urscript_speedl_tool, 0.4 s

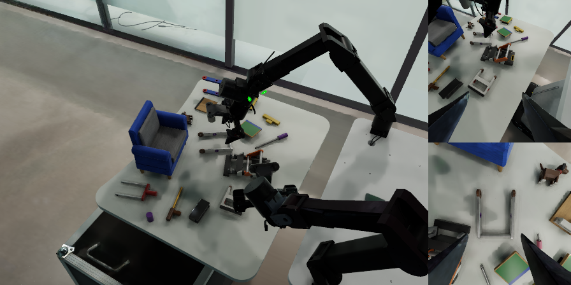R 37 966 910, -37 93 -3, -11 -1 99, 94. L 126 892 605, -8 64 76, 100 0 10, 93. Camera 1024, 0 75 66, 100 0 0

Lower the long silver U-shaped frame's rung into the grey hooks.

speedl(in_tool([-0.001, 0.000, 0.018, 0.00, 0.00, 0.00]), a=5) # right
rq_move(0) # right
speedl(in_tool([-0.001, 0.001, 0.000, 0.02, 0.00, -0.01]), a=5) # left
rq_move(0) # left
